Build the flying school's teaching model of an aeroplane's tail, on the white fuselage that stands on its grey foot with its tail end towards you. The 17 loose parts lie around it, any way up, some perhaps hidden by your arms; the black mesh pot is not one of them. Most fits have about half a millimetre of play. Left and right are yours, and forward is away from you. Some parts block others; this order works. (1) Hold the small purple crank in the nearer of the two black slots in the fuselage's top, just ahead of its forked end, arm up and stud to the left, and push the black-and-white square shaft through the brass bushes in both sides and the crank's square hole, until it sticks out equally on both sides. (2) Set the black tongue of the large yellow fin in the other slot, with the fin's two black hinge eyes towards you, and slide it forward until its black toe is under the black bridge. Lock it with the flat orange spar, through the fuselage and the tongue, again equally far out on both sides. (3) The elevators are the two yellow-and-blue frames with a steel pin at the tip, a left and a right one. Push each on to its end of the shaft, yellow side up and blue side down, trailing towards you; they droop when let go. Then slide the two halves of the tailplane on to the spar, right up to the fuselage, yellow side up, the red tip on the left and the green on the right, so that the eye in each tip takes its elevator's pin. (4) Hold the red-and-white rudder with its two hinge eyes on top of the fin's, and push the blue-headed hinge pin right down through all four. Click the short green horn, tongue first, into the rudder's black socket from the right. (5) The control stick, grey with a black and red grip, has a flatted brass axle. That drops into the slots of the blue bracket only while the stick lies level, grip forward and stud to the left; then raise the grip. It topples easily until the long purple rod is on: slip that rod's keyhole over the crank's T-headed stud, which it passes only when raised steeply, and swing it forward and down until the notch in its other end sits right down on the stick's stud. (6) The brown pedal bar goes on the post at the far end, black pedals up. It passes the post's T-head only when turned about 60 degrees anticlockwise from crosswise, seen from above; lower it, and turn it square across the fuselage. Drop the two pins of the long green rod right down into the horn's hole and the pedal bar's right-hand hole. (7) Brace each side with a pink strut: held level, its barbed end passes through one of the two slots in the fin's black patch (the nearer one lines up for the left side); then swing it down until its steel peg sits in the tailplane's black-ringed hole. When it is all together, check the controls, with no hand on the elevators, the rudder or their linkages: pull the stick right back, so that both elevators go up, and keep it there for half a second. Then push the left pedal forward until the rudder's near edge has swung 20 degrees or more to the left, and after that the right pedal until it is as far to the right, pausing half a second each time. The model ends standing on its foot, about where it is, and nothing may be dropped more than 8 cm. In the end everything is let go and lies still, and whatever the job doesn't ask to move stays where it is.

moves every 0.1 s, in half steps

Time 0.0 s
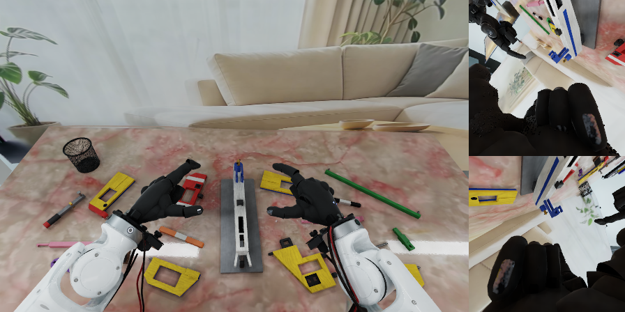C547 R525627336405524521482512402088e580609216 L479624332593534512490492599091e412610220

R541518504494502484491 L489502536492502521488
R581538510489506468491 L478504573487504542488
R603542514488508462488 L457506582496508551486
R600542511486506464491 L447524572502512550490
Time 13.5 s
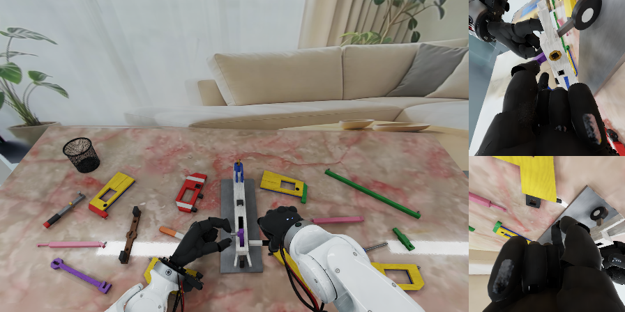C547 R522655321456589487497484401007e585607225 L496648321599487502499515599018e423614226

L500500500500500500500
L514508498497502508500
L494500505
L495498504
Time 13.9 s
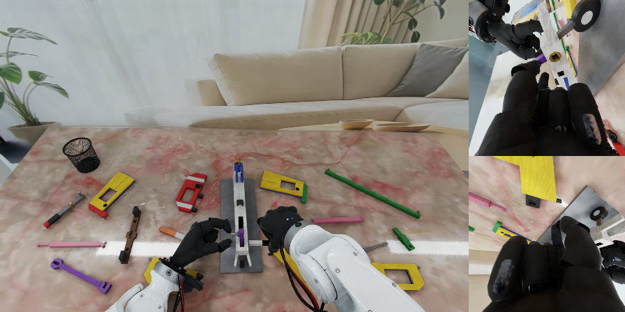C547 R522655321456589487497484401007e585607225 L497648321599489502500515599018e422614226

L498500503
L498500503
R497500500510504497495 L498502510502500514500
R493500500519506494495 L498504516505500528500
R489502495521508495495 L496500519507500532500
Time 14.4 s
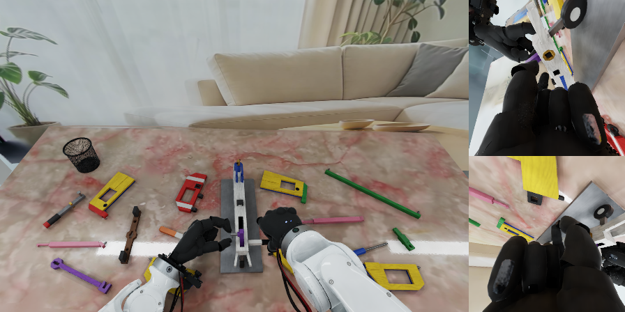C547 R521655321458591496494493400007e584607223 L497650322600502501498514599018e420614226

R489504495521508495495 L499498519506502529500
R489504495521508495495 L501500520506502529500
R491504496521506495495 L503500517507502532500
R493506495520508492495 L503500517507502532500
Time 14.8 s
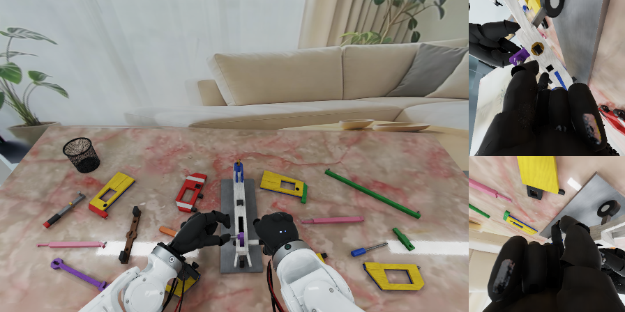C547 R519655321462592513489509401007e582608218 L497651326597525501496510599018e417612228

R493506495520508492495 L503500517505502531500
R489506495521508495495 L505500518505502531500
R491506496521508495495 L506498516505502531500
R491506496519508494495 L506498516505502531500
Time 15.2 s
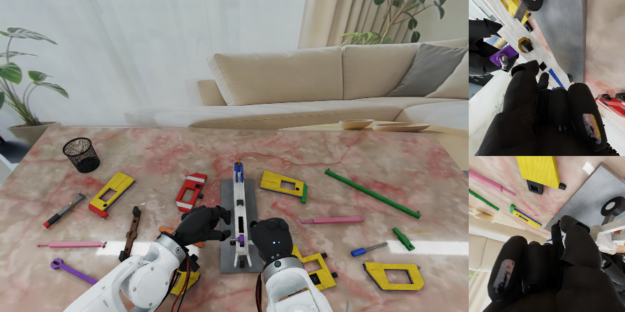C547 R517655321467590530484526405007e578609215 L497653329588547502495506600018e415611230

R493508495520508492496 L504500515505504531500
R495506497512504496496 L504500515506504529500
R500506497 L504500515505502528500
R504504498 L505498511503502520500
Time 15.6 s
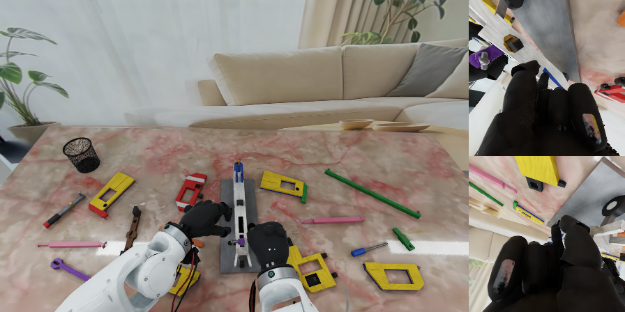C547 R516655321470588537483533407007e576610214 L497654332577564502496502600018e414611234

R504504498 L505498511505502518500
R504504498 L502502514504502525500
R504504498 L505498511503502520500
R503504500 L505494506503502507500
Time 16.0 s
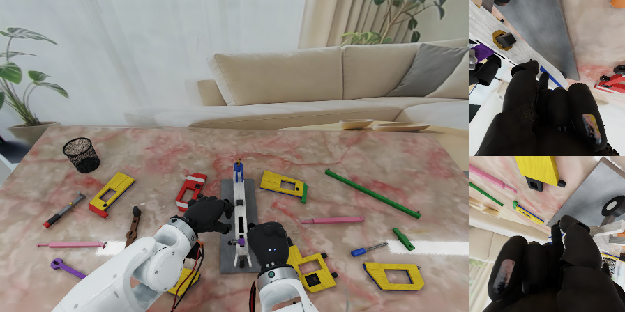C547 R516655321470588537483533407007e576610214 L497654334567574503496500600018e414610237

R503504500
R503504500
R503502500
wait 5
R498502499 L503500500
R494502498499500502496 L507500497
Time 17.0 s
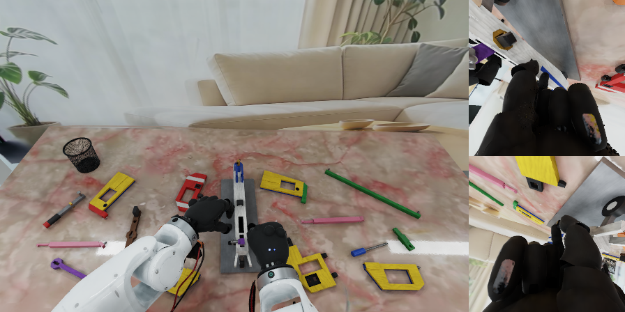C547 R516655321470588537483533407007e576610214 L498654334567574503497499600018e414610237

R490502498 L506500499
R487502498500498503496 L506498499
R482502497501498506496 L503498500
R481502496
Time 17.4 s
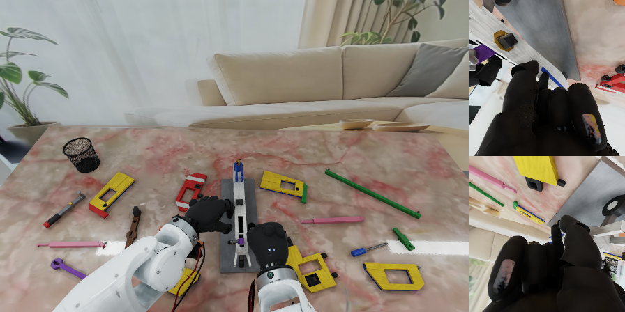C547 R516655321469587538481534408007e575611214 L498654334567574503497499600018e414610237

R478502497 L504498498
R476502496499496504496 L504498498
R477502494499496504496 L504498498
R480502493498494503496 L507498497
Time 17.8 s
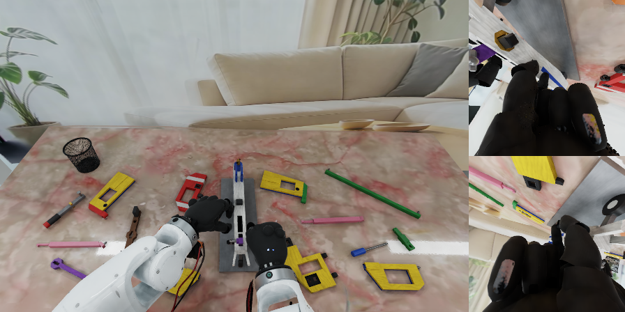C547 R515655321469587539480534408007e574611214 L498654334567574503496499600018e414610237

R480502493498494503496 L507498497
R480502493498494503496 L505498496
R480502493 L505498496
R480502493 L507498497
R480502493 L507498497
R480502493 L505498496
R480502493 L505498496
R480502493 L507498497
R480502493 L505498496
R480502493 L505498496
R480502493 L507498497
R480502493 L507498497
R480502493 L505498496
R486502495499496502496 L505498496
R492500497499498502496 L507498497
R497500498500500500496 L507498497
R502500501 L505498496
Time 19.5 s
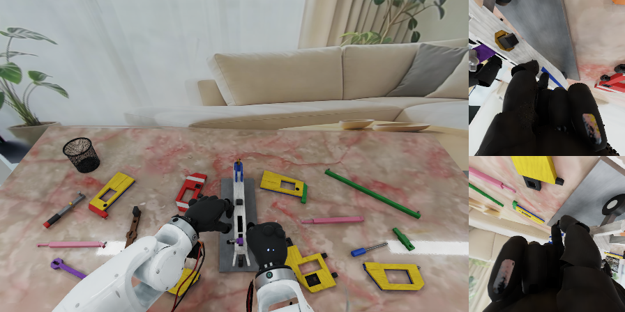C547 R515655321469587539480534408007e574611214 L498654334567574503496499600018e414610237

L505498496
L505498496
L504498498
L504498498
L504498498
L504500498
L504500498
L504500498
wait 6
R494500498 L503500500
R488500499 L502500504500502500500
R486500500500500503496 L500500503
R480500498 L502500501
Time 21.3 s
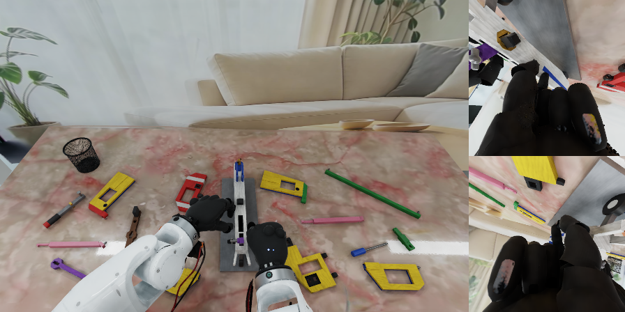C547 R516655322469586540478535409007e573611214 L498654334567574502498499600018e414610237

R476502496
R473502496499496504496
R473502496499496504496
R475502494498496503496
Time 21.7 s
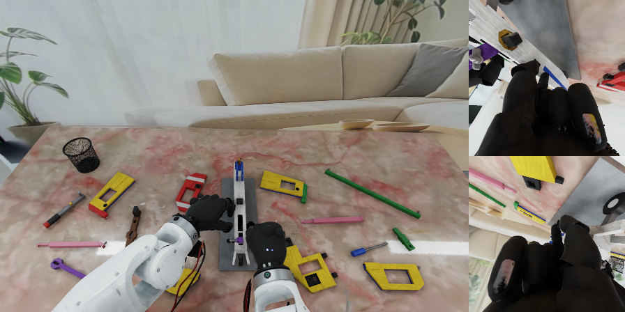C547 R515655322469586541477535409007e572611214 L498654334567574503497499600018e414610238

R477502494498494503496
R477502494498494503496
R477502494498494503496
R477502494498494503496
R477502494498494503496
R477502494498494503496
R477502494498494503496
R477502494498494503496
R477502494498494503496
R477502494498494503496
R477502494498494503496
R479502492498494503496
R479502492498494503496
R483500496499496502496
R490500498
R494500498500498500496
R500500500
R502500501500500500496
hold
L498504499
L498504499
L498504499
L498504499
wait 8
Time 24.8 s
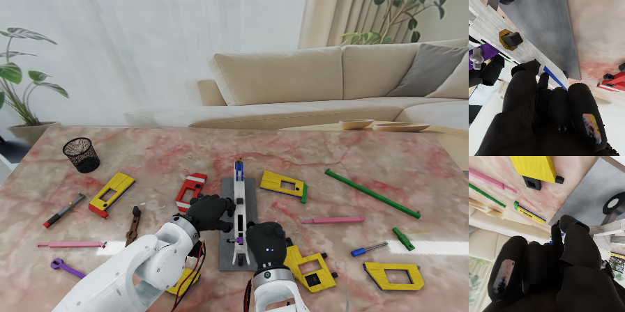C547 R515655322469586541477536409007e572611214 L499654334567574503497499600018e414610238

R500500500500500500514 L497504500500502500490
R501500498500500500506 L496504502500502500490
R500500497500500500509 L492504504499500502488
R496492499502500501508 L489506505499500502492
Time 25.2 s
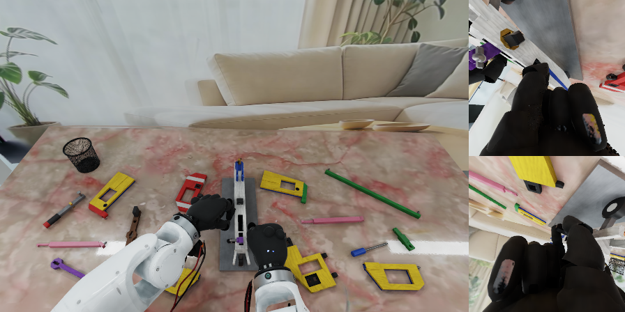C547 R516656321470586541476535409014e573611213 L499654334568574501499499600000e414610238

R513488499 L489506505
R529482501 L490502508
R529482504498492510500 L490498508
R518484503491486520500 L491498509
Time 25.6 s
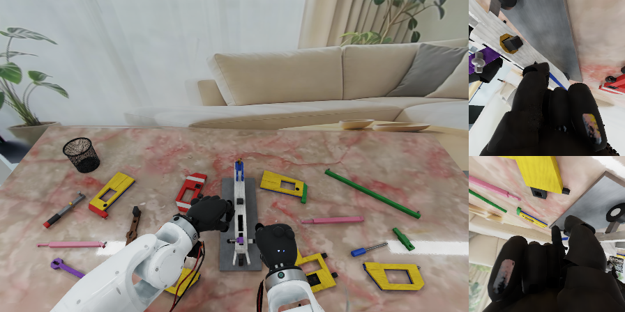C547 R521656321464586536477529407016e578609212 L499655334567574500500500600000e414610238

R511484505488480528493 L491498509
R501486506485476536492 L493498507
R501486508485476536494 L494498505
R501486508485476536500 L498498503
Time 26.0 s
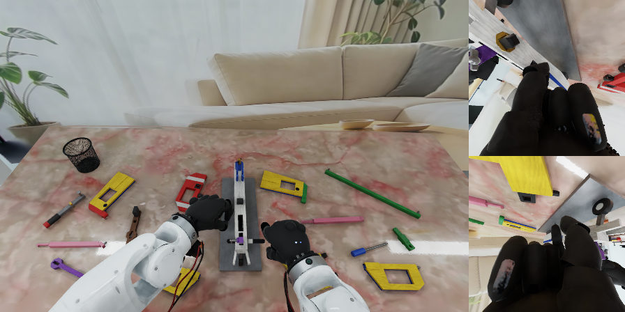C547 R520656320438577515489510401007e586605213 L498654334567574501499499600000e414610238

R503490510483476535493
R505492511483476535495
R505492513493486520500
R505492513
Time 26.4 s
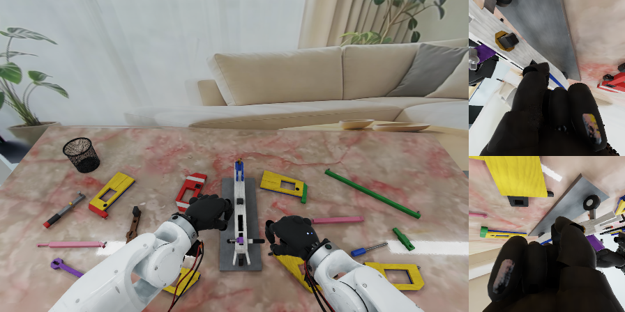C547 R521656321424565499500499400000e589604217 L498654335567574501499499600000e414610238

R497492505
R495490504
R495490504
R495490504
R495492504
R496494502
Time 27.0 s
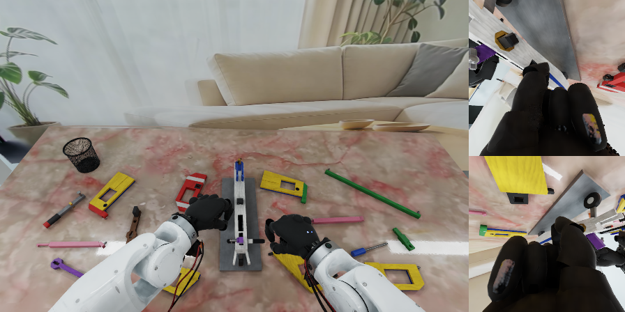C547 R521655321424565500501500400000e589604217 L498654335567574501499499600000e414610238

R497496500
hold
hold
hold
R493500500 L503500500
